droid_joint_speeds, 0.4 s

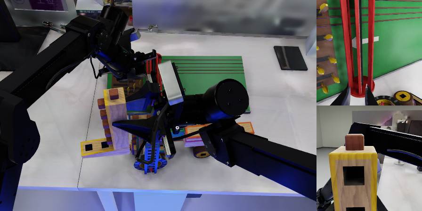R joints 34 103 62 69 -70 23, 253 68 300, -28 94 17, 96 28 2, 31. L joints -20 131 124 -52 21 -29, 506 55 116, 28 -50 -82, -2 -86 51, 16. Camera -1 -2 701, 57 1 -82, 8 -100 4

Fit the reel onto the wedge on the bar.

[-0.01, 0.00, -0.01, 0.02, 0.00, 0.02, 1.00, 0.00, 0.01, 0.00, -0.01, 0.01, 0.01, 0.83]
